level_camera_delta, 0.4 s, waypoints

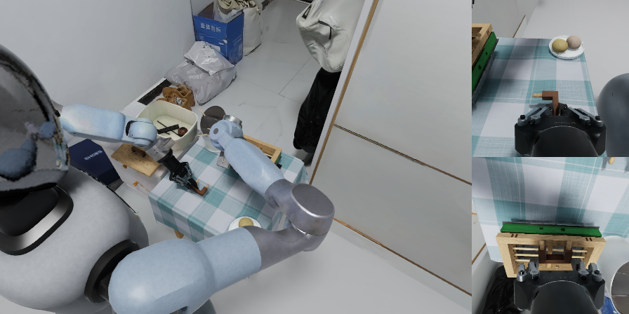R 35 883 729, 22 84 49, -91 0 41, 62. L -156 955 599, 58 75 -33, -49 0 -87, 12. Camera 1001, 0 78 62, 100 0 0

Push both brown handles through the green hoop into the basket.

R564499604501505500459 L587488527500498499488
